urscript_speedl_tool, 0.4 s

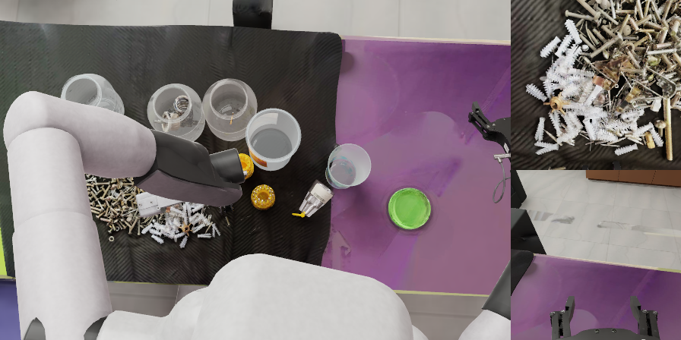R 431 1053 294, -8 56 83, 100 0 9, 70. L -66 1257 164, 0 100 1, -27 -1 96, 31. Camera 1270, 0 99 17, 100 0 0

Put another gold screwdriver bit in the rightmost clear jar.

speedl(in_tool([0.000, 0.000, 0.000, 0.00, 0.00, 0.00]), a=5) # right
rq_move(0) # right
speedl(in_tool([0.000, 0.000, 0.006, 0.00, 0.00, -0.01]), a=5) # left
rq_move(158) # left
